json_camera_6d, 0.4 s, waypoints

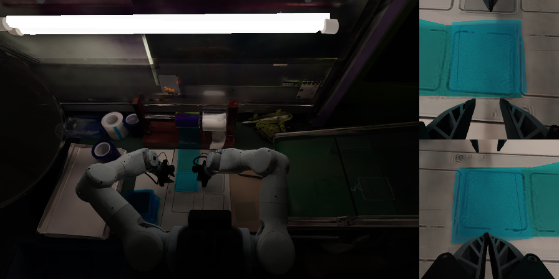R -58 222 1299, -42 47 78, 4 -85 53, 0. L -210 219 1305, 39 50 77, -4 85 -53, 30. Camera 1278, -2 -53 -85
{"right": {"position": [-0.058, 0.222, 1.299], "rotation": [-0.907, -0.250, -0.339, 0.035, -0.847, 0.530], "gripper": 0.000}, "left": {"position": [-0.210, 0.219, 1.305], "rotation": [0.919, -0.177, -0.353, -0.039, 0.848, -0.528], "gripper": 0.030}}

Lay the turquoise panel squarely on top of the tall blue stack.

{"right": {"position": [-0.055, 0.229, 1.312], "rotation": [-0.908, -0.243, -0.342, 0.027, -0.847, 0.530], "gripper": 0.000}, "left": {"position": [-0.213, 0.228, 1.317], "rotation": [0.919, -0.185, -0.348, -0.030, 0.847, -0.530], "gripper": 0.030}}
